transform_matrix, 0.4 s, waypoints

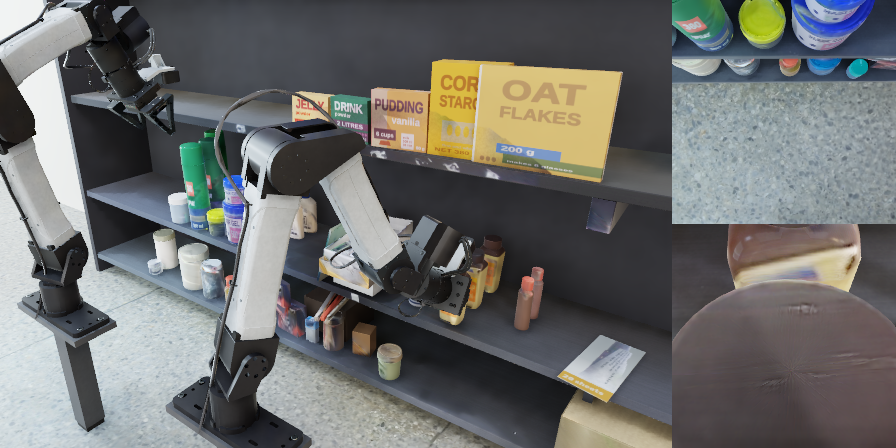R 428 -355 62, 85 -1 -52, -1 -100 0, 42. L 275 273 311, 46 -2 -89, 0 -100 2, 98. Camera -376 -685 565, 74 55 -40, 60 -80 0
right matrix: 0.524 -0.015 0.851 0.428 -0.008 -1.000 -0.012 -0.355 0.851 -0.001 -0.524 0.062; gripper: 0.042
left matrix: 0.888 -0.004 0.460 0.275 0.007 -1.000 -0.022 0.273 0.460 0.023 -0.887 0.311; gripper: 0.098

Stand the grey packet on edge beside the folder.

right matrix: 0.496 -0.002 0.868 0.440 0.002 -1.000 -0.004 -0.353 0.868 0.004 -0.496 0.064; gripper: 0.068
left matrix: 0.888 -0.004 0.460 0.275 0.007 -1.000 -0.023 0.273 0.460 0.023 -0.887 0.311
